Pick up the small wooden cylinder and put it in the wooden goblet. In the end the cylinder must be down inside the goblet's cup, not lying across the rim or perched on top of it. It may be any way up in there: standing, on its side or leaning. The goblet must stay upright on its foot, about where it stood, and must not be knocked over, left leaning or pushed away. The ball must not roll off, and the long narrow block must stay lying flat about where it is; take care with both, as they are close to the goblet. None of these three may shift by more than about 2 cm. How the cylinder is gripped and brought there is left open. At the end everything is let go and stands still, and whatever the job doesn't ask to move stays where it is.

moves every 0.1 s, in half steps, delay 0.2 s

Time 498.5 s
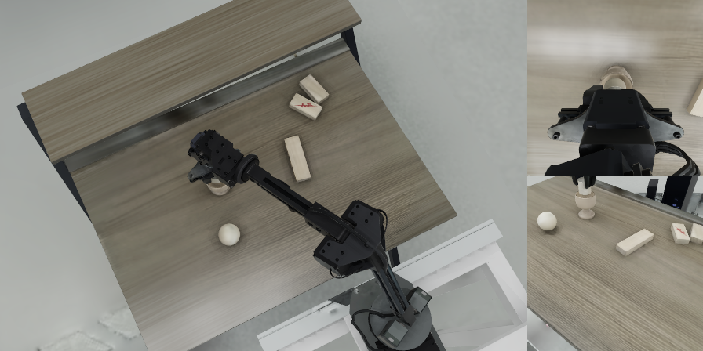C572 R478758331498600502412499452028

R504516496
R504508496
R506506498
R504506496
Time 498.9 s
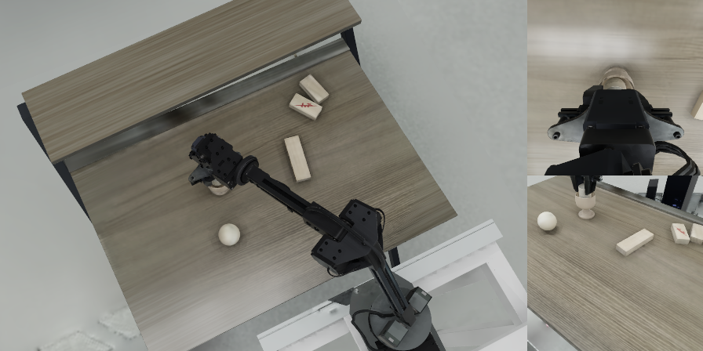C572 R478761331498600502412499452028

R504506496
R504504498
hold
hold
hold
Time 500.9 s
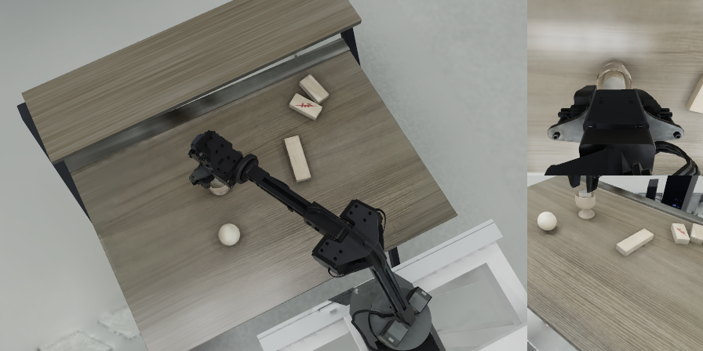C572 R479754331501600500412501452044

R498468500
R498486500
R500492500
R500490500
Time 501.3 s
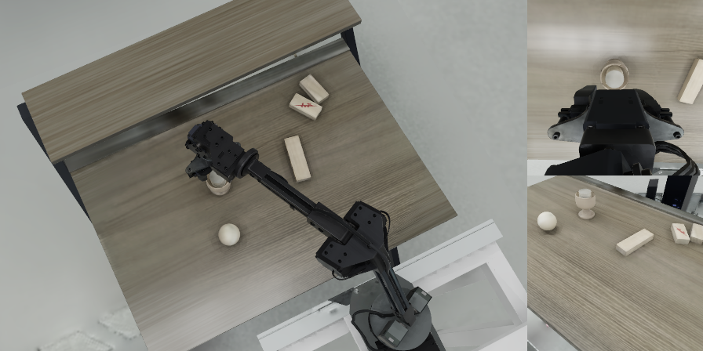C572 R478748331500600501412500452044

R500492500
R500492500
R500494500
R500496500
hold
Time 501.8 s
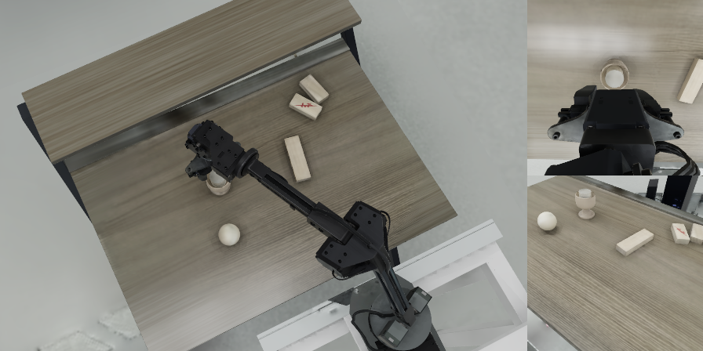C572 R479747331500600501412500452044

hold
hold
hold
hold
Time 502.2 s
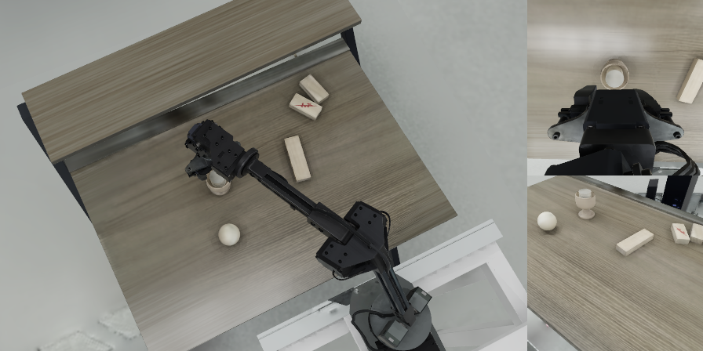C572 R478747331500600501412500452044

hold
hold
hold
hold
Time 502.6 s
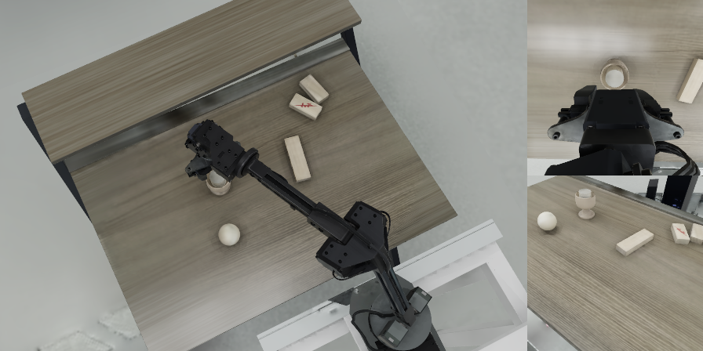C572 R478747331500600501412500452044

hold
hold
hold
hold
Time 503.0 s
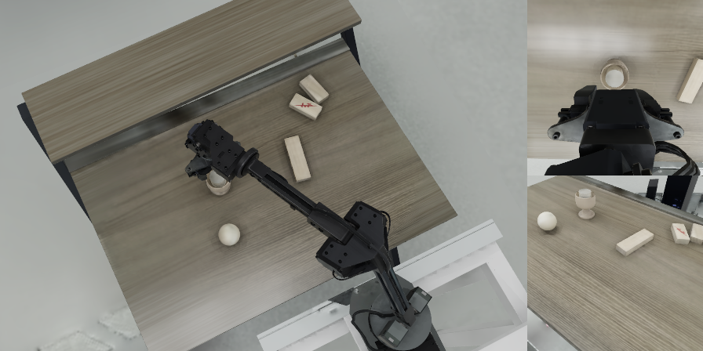C572 R478747331500600501412500452044

hold
hold
hold
hold
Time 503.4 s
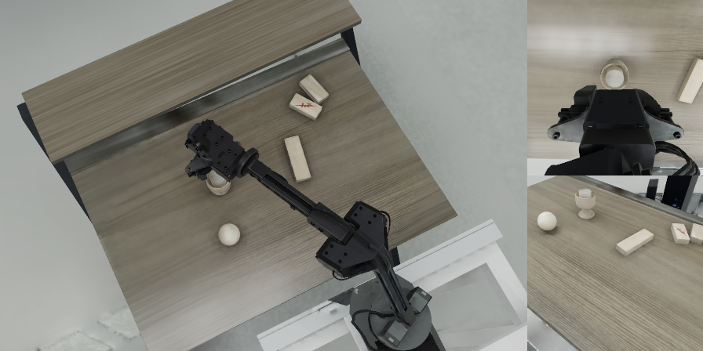C572 R478747331500600501412500452044

done
